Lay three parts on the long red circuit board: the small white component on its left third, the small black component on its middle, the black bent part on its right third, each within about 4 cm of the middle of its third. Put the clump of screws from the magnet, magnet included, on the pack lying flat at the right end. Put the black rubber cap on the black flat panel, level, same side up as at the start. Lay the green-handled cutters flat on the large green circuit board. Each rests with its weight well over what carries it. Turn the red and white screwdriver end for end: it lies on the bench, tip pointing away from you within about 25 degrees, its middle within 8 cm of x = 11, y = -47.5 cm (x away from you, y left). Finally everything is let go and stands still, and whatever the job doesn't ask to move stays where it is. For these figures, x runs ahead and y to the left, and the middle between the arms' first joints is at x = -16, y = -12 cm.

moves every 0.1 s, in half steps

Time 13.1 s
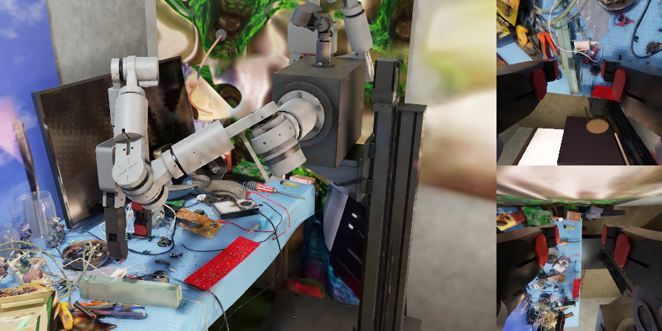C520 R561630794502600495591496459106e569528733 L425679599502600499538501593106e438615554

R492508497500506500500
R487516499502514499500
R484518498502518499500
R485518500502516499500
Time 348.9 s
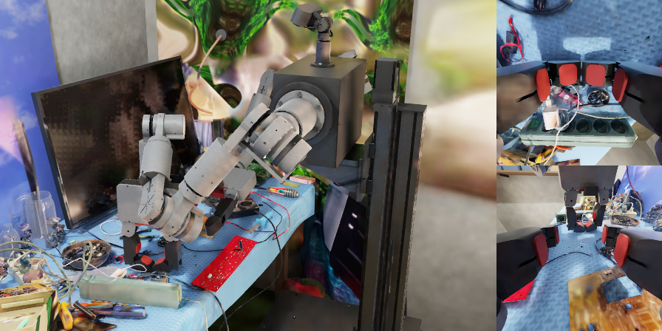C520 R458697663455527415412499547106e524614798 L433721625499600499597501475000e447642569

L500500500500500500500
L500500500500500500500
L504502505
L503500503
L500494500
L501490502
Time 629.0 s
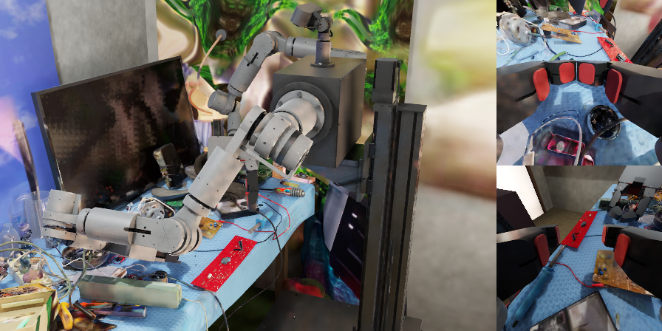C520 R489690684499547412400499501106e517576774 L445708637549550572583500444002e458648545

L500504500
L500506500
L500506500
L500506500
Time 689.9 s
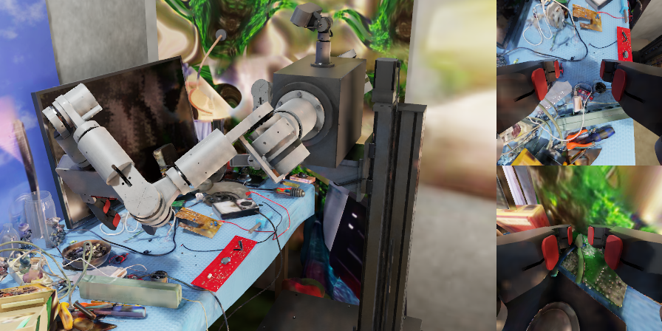C520 R503704834496532595600499504067e516618774 L422679624524582553592498461106e446625541

R500490500500500500540
R502490499500500500528
R500486496500500500516
R496482491500500500507
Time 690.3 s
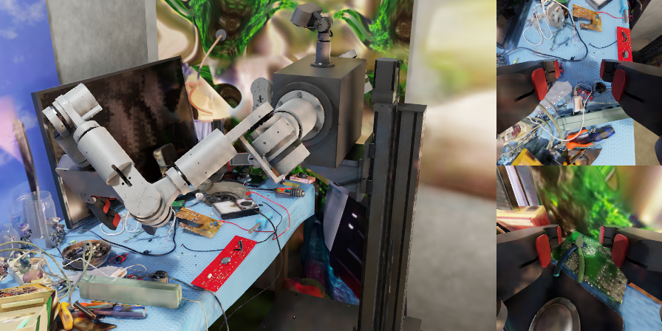C520 R504703833496533594600499504105e515616775 L422679624524582553592498461106e446625541

R495478489
R496474491
R498484494
R497486493
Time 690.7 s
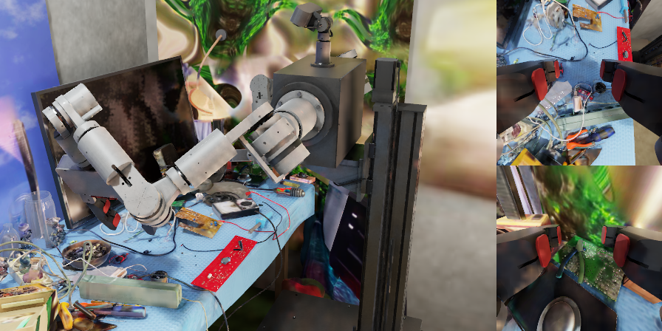C520 R503699831497533594600499504106e514614774 L422679624524582553592498461106e446625541

R497480488
R498476486
R500476485
R498476486
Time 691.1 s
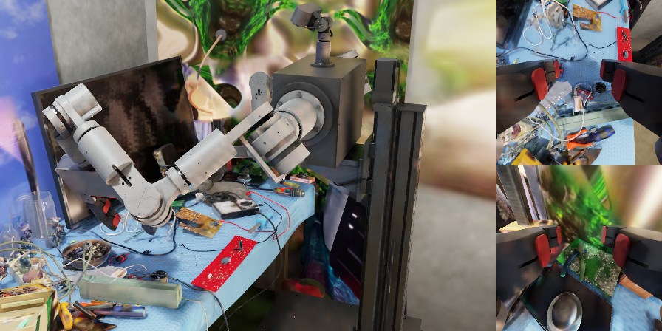C520 R503694828496533594600499504106e514611773 L422679624524582553592498461106e446625541

R498484490
R500484489498502501500
R500480485496502500500
R499476481494500500500
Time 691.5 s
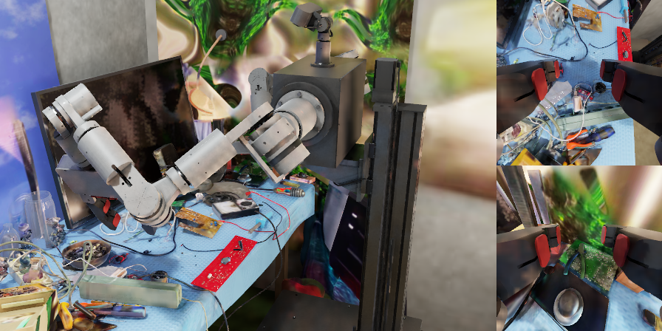C520 R503691826497534594600499503106e513608773 L422679624524582553592498461106e446625541

R498476484
R498476484496500500500e499484509
R500476483496502500500e499482509
R499486487
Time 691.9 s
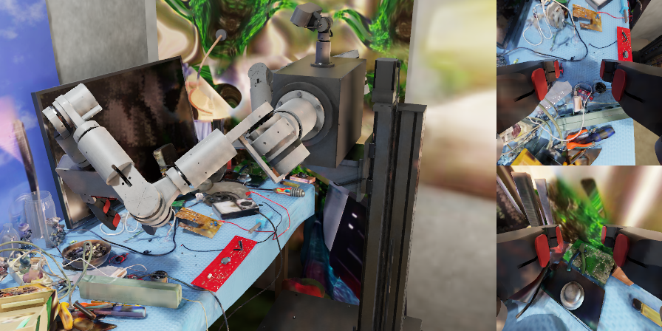C520 R502686822497538593600500503106e513603774 L422679624524582553592498461106e446625541

R500486489496500500500
R500480483493500499500
R499478481494500500500
R500478483494500500500
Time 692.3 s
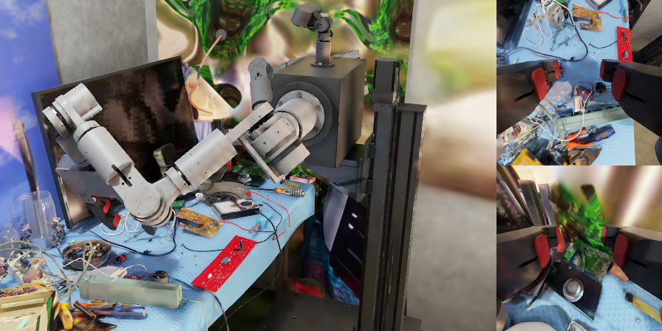C520 R502682818497542591600499503106e513598774 L422679624524582553592498461106e446625541

R500478483494502500500
R500478483494502500500
R501478480493500499500
R500486489
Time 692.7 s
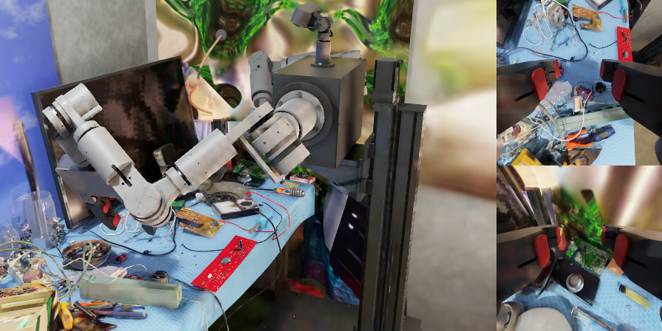C520 R502678814498546589600499503106e513593775 L422679624524582553592498461106e446625541

R501494497
R500500500e499492492
Re499492492
hold
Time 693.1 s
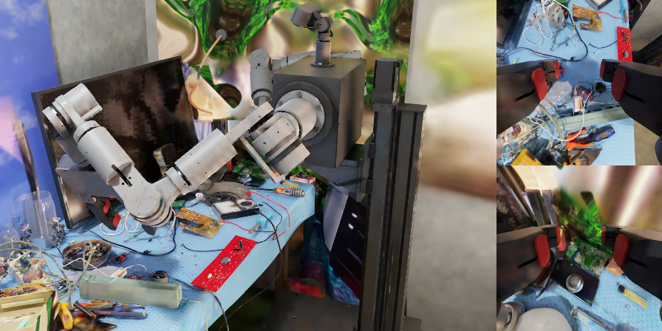C520 R502677815498546589600499503106e513591775 L422679624524582553592498461106e446625541

hold
hold
hold
hold
